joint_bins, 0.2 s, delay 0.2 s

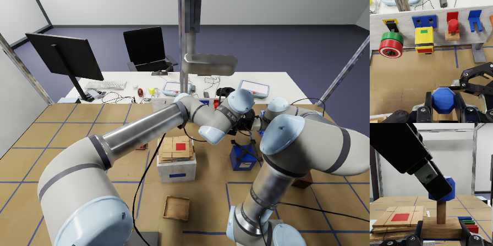R joints 67 -72 99 -29 -23 182, 498 -172 310, 0 100 0, 100 0 0, 47. L joints -137 -111 -77 -57 117 -39, 495 -171 368, 60 3 -80, -1 -100 -5, 30. Camera -70 -12 926, 68 1 -73, 0 -100 0

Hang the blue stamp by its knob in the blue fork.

128 128 128 128 128 128 182 128 128 128 128 128 128 0
